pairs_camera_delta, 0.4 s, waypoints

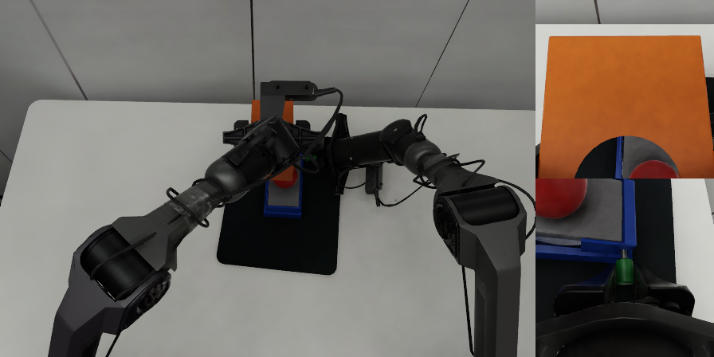R 100 -42 1043, -62 9 78, 7 -98 18, 16. L 8 -81 892, 0 -16 99, 100 1 0, 77. Camera 952, 0 -44 -90

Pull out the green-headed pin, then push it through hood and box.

R: position x=+10 y=+1 z=+0 grip=-13 | L: position x=+13 y=+17 z=+15 rotation rx=+0.3 ry=+1.4 rz=+1.4 grip=-15
